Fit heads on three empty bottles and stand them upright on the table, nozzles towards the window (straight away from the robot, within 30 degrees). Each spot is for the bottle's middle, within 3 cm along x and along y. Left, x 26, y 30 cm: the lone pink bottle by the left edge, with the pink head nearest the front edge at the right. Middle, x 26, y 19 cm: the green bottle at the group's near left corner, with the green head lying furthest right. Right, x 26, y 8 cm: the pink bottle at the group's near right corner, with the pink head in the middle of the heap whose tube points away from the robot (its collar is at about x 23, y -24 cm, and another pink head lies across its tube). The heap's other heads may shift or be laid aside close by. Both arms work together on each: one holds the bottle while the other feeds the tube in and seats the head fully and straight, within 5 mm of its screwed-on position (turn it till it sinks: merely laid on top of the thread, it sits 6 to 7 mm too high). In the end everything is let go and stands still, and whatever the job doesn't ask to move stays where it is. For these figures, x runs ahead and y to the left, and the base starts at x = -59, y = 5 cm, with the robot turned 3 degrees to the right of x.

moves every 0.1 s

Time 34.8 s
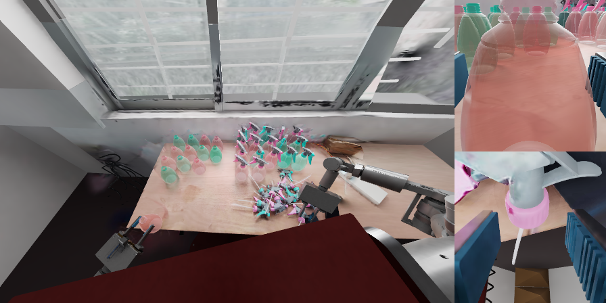C552 R594680281472580447588499452040e643589273 L403666275546500589589501454068e374611173 E489551

R499502499 L500500500500500499488
R499502500500499500500 L500500500500500500494
R499503500 L500500500500500500494
R499504499500498500500 L500500500500500500494
R499504499 L500500500500500500504
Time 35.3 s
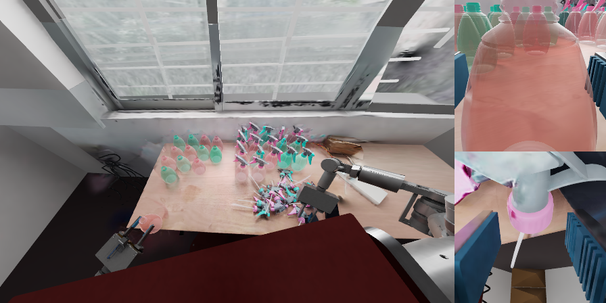C552 R593681280473580447589499454039e642590273 L403666275547501589589500453067e374611173 E489551

R499502500
R500502500
R500504499
R499504499
R499503499500499500500
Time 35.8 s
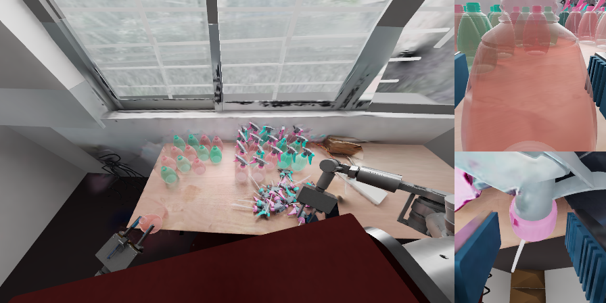C552 R592683281473580447589499455039e642591274 L403666275547501589589500453067e374611173 E489551

R499502500
R499503500
R500504499
R500504499
R499503499
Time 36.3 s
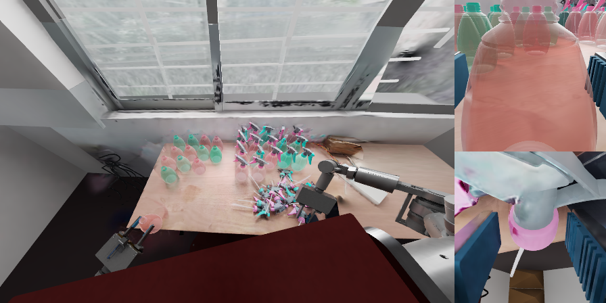C552 R592684280474580447589499455039e641592274 L403666275547501589589500453067e374611173 E489551

R499502499
R500503500
R500504499
R499504499
R499503499
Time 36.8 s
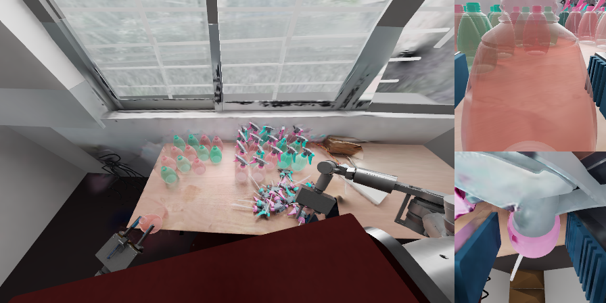C552 R592685280474580447589499455039e641592274 L403666275547501589589500453067e374611173 E489551

R500500500
R500500500
R500500500
R500499500
R500498500
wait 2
R500500500500500500494
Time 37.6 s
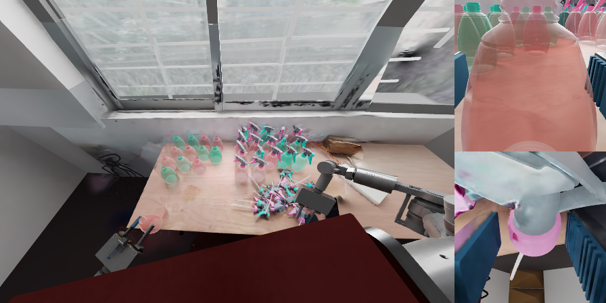C552 R592685280474580447589499455038e641592274 L403666275546501589589500453067e374611173 E489551

R500500500500500500494
R500500500500501500488
R500500500500500500488
R500500500500500500488
R500500500500500500494
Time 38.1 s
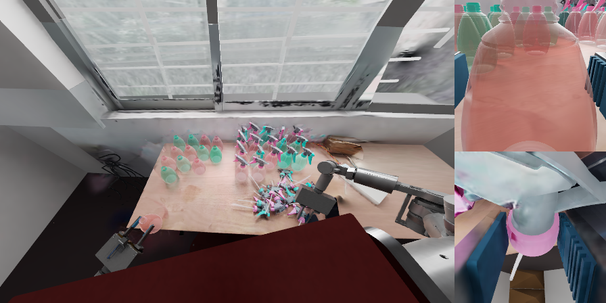C552 R592685280474580447589499455030e641592274 L403666275546501589589500454067e374611173 E489551

R499478500500500500494
R497455500500500500494
R490451502500500500504
R483452502
R479454503
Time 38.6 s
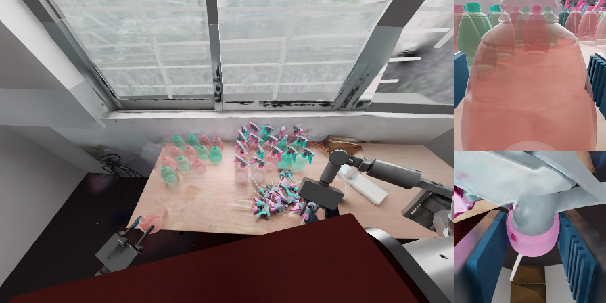C552 R586663280473580446589499454030e645586274 L403666275546501589589500454067e374611173 E489551

R477455502
R476454502
R476454502
R476454503
R476454503
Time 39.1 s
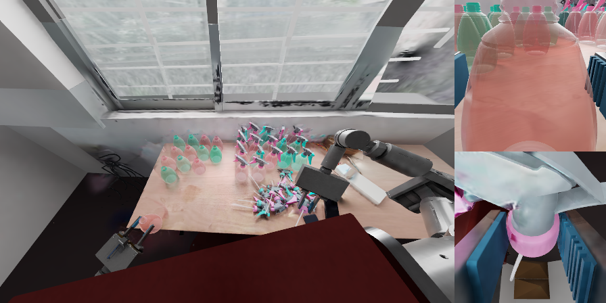C552 R573638281473580446589499454030e642583281 L403666275546501589589500454067e374611173 E489552

R487475501495516489500
R497495500489533478500
R500500500488536476500e498506499
R500500501488536476500e497508499
R500500500488536477500
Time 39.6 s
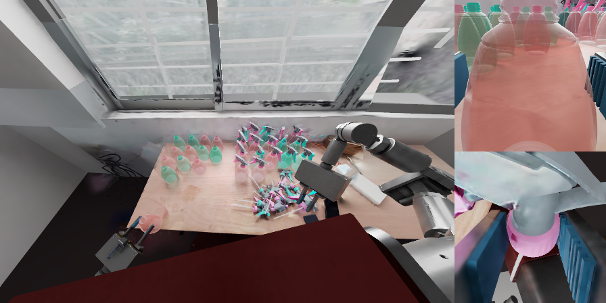C552 R571634281474580447538457418030e640582284 L403666275546501589589500454067e374611173 E489551

R500500500488536477500
R500500499488536476500
R500500500488536476500e498504500
R500500500488536476500e498506499
R500501499488536476500
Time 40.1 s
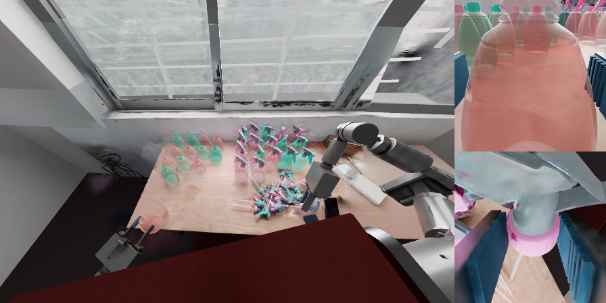C552 R571634281473580447454441434030e640582284 L403666275546501589589500454067e374611173 E489551

R500500500488536476500
R500500500488536476500
R500500500488536476500e499504499
R500500500488537476500e498506498
R500501500488536477500
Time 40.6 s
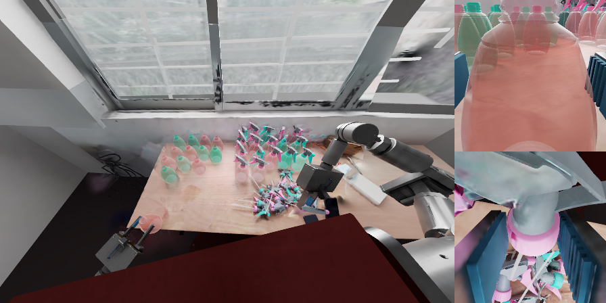C552 R571634281474581447405469500030e640582284 L403666275546501589589500454067e374611173 E489551

R500501500488536476500
R500500500493520487500
R500500501499503498500
hold
hold
L518486507
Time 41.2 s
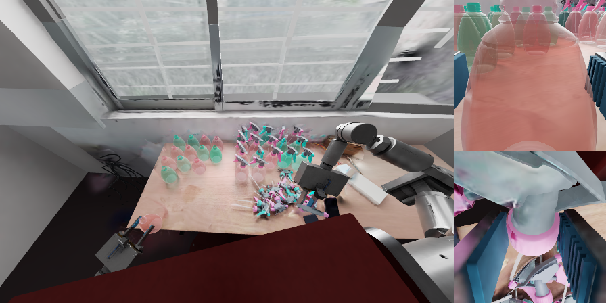C552 R571634281474580447404486525030e641581285 L404664276546500589589500454067e375611172 E489551

L536472515
L541469517
L541471516
L541470516
L541470515
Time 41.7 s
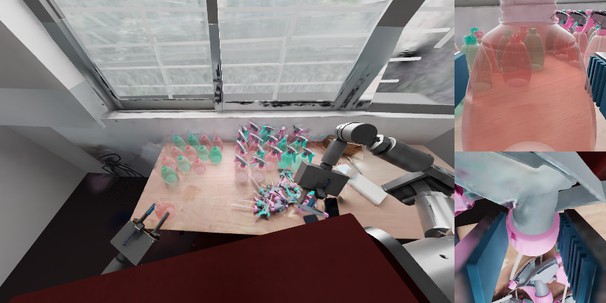C552 R571634281474580447404486525030e641581285 L426648285547500589589500453067e381610165 E489552

L523483508
L505496502
hold
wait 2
L503503502e501503503
L511512509499500498500e505511511
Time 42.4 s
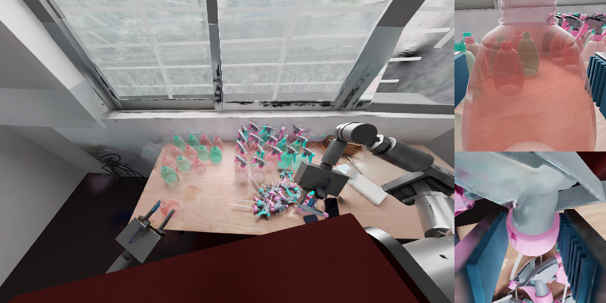C552 R571634281474580447404486525030e641581285 L431647287547501588588500453067e385613166 E489552

L524521518498500496500e511520522
L539527525498502495500e515526533
L553526530499504495500e518529544
L565522532499506496500e519528551
L575517532500509498500e520524557
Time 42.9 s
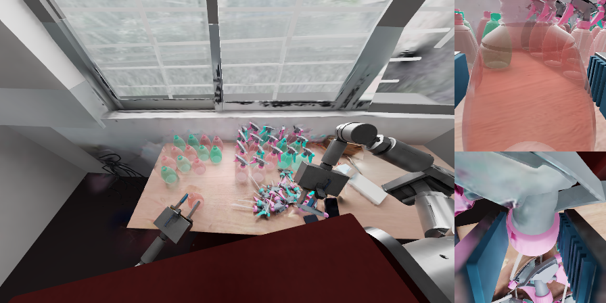C552 R571634281474580447404486525030e641581285 L458661301553500585584492447067e393625186 E489551

L577511528502512501500e520518559
L572504524503512503500e519512557
L562502518503511504500e516506550
L548499511503509504500e513502538
L527499507503505503500e507500523
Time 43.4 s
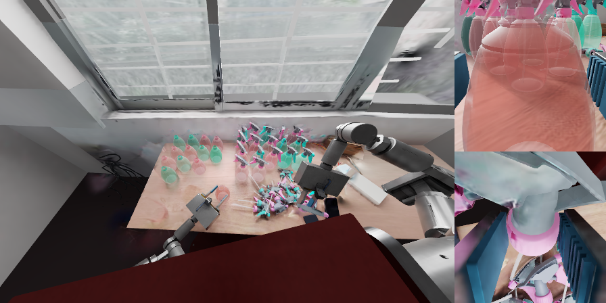C552 R571634281474580447404486525030e641581285 L490664311568500573573500432067e402630212 E489551

L509499503e503500509
L502499500
hold
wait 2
L500501500
L500503500
